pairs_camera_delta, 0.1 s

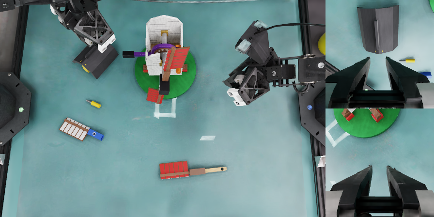R 169 -75 720, -52 -2 85, 60 -71 36, 20. L -189 -171 709, -12 27 96, 77 63 -8, 23. Camera 786, -2 -22 -98

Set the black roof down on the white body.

R: position x=+16 y=-10 z=-13 rotation rx=+3.5 ry=+4.7 rz=-2.2 grip=+1 | L: position x=-2 y=-6 z=+22 rotation rx=-2.5 ry=+1.7 rz=-3.9 grip=+1
